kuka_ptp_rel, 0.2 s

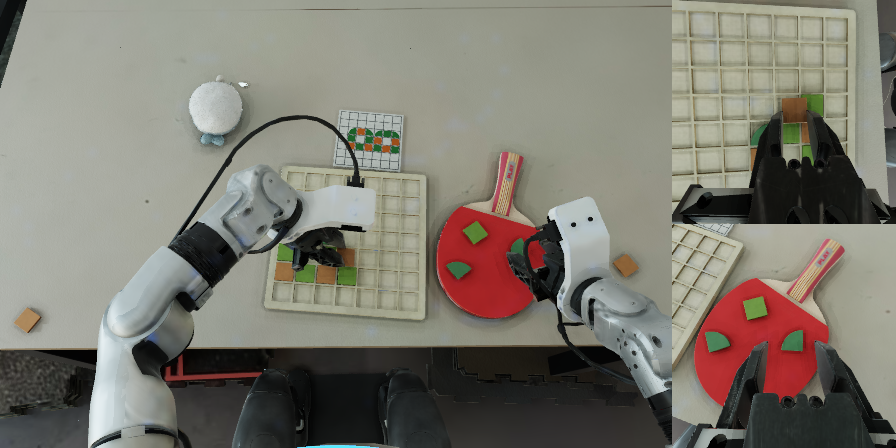R joints -1 -73 8 -10 68 36 6, 296 -260 53, 69 21 -69, 29 -96 0, 45. L joints -71 27 -65 35 -24 28 -68, 306 -7 32, -15 -54 -83, -99 7 13, 23. Camera 89 3 678, 38 -1 -93, -2 -100 0

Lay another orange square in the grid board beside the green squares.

R: GRIP(45.9)
L: PTP_REL {A1 0.04, A2 0.17, A3 0.08, A4 -0.20, A5 -0.08, A6 0.14, A7 0.03}
L: GRIP(11.8)
